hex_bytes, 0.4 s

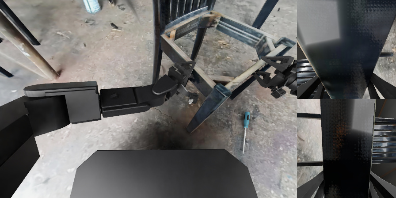R 410 387 365, -79 -1 61, 0 -100 -1, 64. L 147 387 351, 75 1 66, -3 100 1, 64. Base. Camera 768, -3 86 50, 100 3 0

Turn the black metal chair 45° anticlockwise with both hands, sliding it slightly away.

80A7F58258077F87FF12B7E47A583882D8068300E7800800800
